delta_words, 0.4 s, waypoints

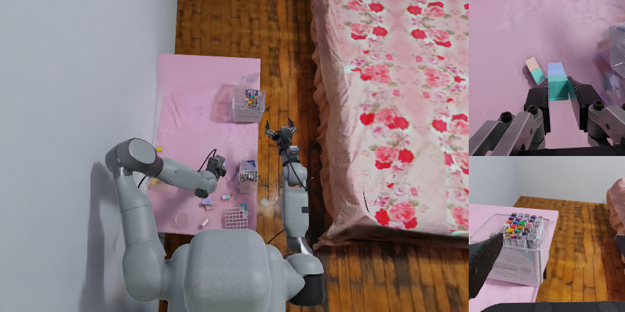R 219 1188 607, -12 25 96, 99 0 13, 100. L -46 1353 429, 17 86 48, 94 1 -35, 17. Camera 1448, 1 94 34, 100 -2 0

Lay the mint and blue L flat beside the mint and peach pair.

L right 17 down 12 near 10 tipaway 4 ccw 3 tipright 2 close 13
